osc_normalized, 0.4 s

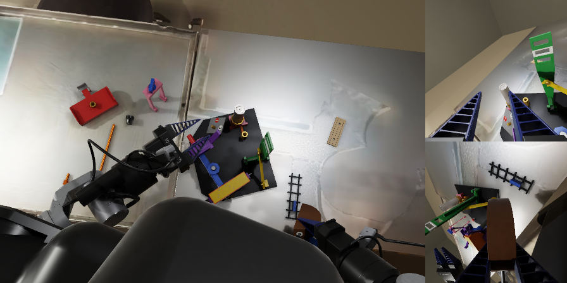R 208 -208 171, 36 50 -78, -71 -39 -58, 30. L 337 100 225, 83 -55 -9, -54 -75 -38, 45. Camera 140 -1 973, 23 9 -97, 35 -94 0

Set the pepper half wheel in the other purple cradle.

[0.045, 0.371, 0.173, 0.365, -0.126, -0.011, 1.00, 0.019, -0.079, 0.063, 0.159, -0.502, -0.445, 0.11]
